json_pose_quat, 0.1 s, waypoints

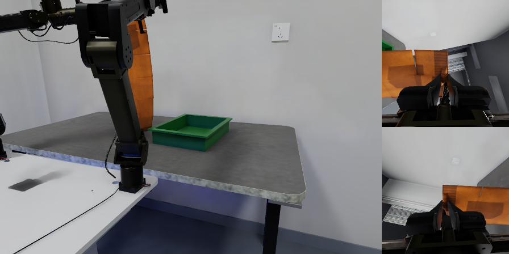R 289 -134 536, 66 74 13, 23 -4 -97, 12. L 297 2 532, 43 -89 12, -22 3 98, 13. Camera -484 -654 331, 91 34 -26, 35 -94 0
{"right": {"position": [0.289, -0.134, 0.536], "rotation": [0.671, -0.638, 0.176, -0.336], "gripper": 0.012}, "left": {"position": [0.297, 0.002, 0.532], "rotation": [0.712, 0.656, 0.088, 0.233], "gripper": 0.013}}

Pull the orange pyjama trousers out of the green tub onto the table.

{"right": {"position": [0.258, -0.141, 0.522], "rotation": [0.685, -0.675, 0.093, -0.259], "gripper": 0.000}, "left": {"position": [0.262, -0.046, 0.518], "rotation": [0.721, 0.680, -0.029, 0.131], "gripper": 0.000}}
